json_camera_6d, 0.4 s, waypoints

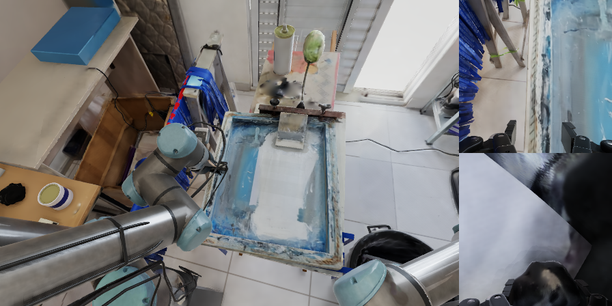R 653 583 1041, 26 54 80, -96 26 13, 67. L -60 60 783, 18 29 94, 97 9 -21, 53. Camera 752, -13 -52 -84
{"right": {"position": [0.653, 0.583, 1.041], "rotation": [0.141, 0.799, -0.585, -0.956, 0.264, 0.130], "gripper": 0.067}, "left": {"position": [-0.060, 0.060, 0.783], "rotation": [0.149, -0.953, 0.264, 0.972, 0.093, -0.214], "gripper": 0.053}}

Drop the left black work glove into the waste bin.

{"right": {"position": [0.651, 0.584, 1.042], "rotation": [0.142, 0.798, -0.586, -0.957, 0.263, 0.125], "gripper": 0.028}, "left": {"position": [-0.060, 0.060, 0.783], "rotation": [0.149, -0.953, 0.263, 0.972, 0.093, -0.214], "gripper": 0.053}}
